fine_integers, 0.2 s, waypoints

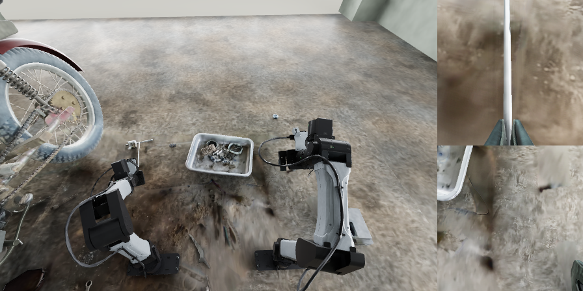R 276 -294 310, 46 0 -89, 3 -100 1, 98. L 374 396 60, 61 16 -77, 24 -97 -1, 7. Camera -101 -7 892, 62 -2 -78, -3 -100 -1
27605,-29446,31006,30448,474,7431,9820,37370,39553,5962,-28513,-3420,-10157,681

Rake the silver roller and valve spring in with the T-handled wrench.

27613,-29442,31025,30445,477,7446,9820,32754,38226,6442,-28681,-3291,-10367,0
